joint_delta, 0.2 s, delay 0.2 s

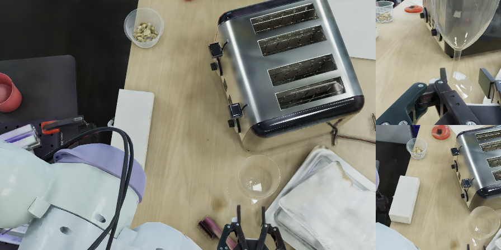R joints -20 60 -17 -91 71 84 23, 553 -103 78, 15 94 -31, 99 -15 1, 46. Camera 415 -174 1153, 2 24 -97, 100 -10 0

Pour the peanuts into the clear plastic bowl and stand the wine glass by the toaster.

R500500496505494492503499
